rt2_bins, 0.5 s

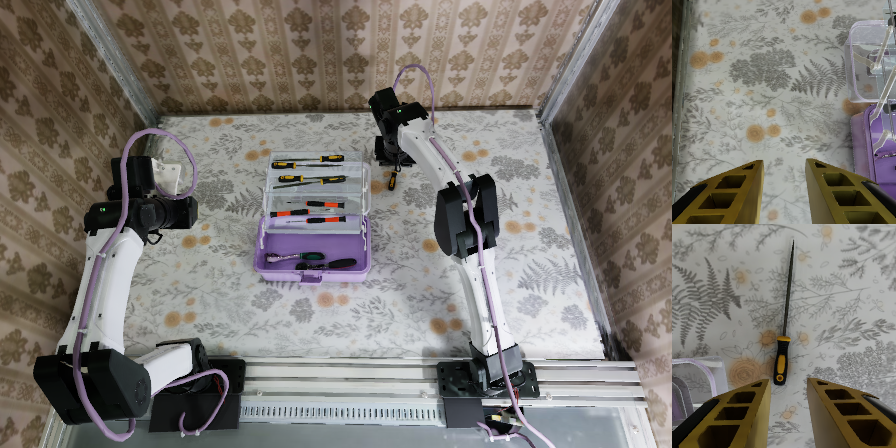R 507 -135 94, 33 -8 -94, -9 -99 5, 24. L 300 328 209, 57 0 -82, -2 -100 -1, 25. Camera -150 -38 954, 48 5 -87, 2 -100 -5

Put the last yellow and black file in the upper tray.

0 128 128 118 132 130 116 193 128 128 128 128 128 128 185
